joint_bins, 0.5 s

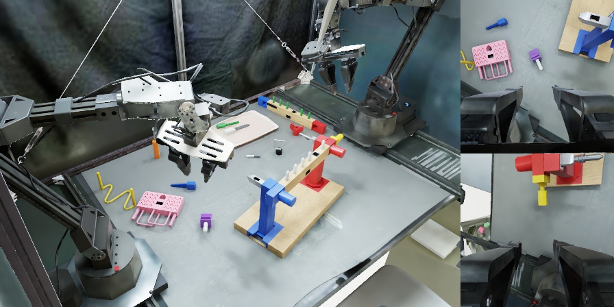R joints -15 -20 16 24 96 -20, -25 -217 270, -40 4 -92, 91 15 -39, 31. L joints -26 -31 30 16 85 -54, -41 258 234, 21 -22 -95, -89 -46 -9, 36. Camera -573 586 755, 63 -49 -60, -62 -79 0

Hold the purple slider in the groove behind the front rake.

156 68 139 80 116 170 127 82 166 162 171 106 1 140
